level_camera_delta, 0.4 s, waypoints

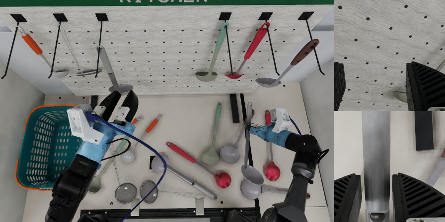R 346 845 223, -37 79 49, 91 42 0, 24. L -108 533 223, 36 15 92, 82 -53 -23, 46. Camera 1021, 1 95 32, 100 -1 0

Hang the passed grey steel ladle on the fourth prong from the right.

R350416486509499546476 L536504488477529465502
